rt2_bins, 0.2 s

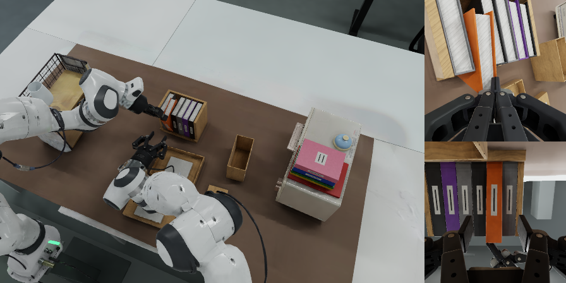R 529 111 102, 98 -1 -20, 1 100 0, 55. L 588 106 159, 28 -59 -76, -21 -81 55, 1. Camera 5 -341 1189, 46 19 -87, 38 -93 0

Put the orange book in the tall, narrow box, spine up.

0 128 128 128 128 128 128 94 125 128 127 128 128 128 251
